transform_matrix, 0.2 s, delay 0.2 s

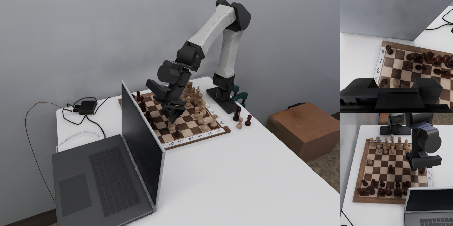R 309 97 70, 48 7 -88, 16 -99 0, 33. Camera 584 732 644, -31 -72 -62, -92 39 0
matrix: 0.865 0.161 0.476 0.309 0.144 -0.987 0.074 0.097 0.482 0.004 -0.876 0.070; gripper: 0.033

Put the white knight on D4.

matrix: 0.865 0.170 0.471 0.305 0.154 -0.985 0.073 0.096 0.477 0.010 -0.879 0.064
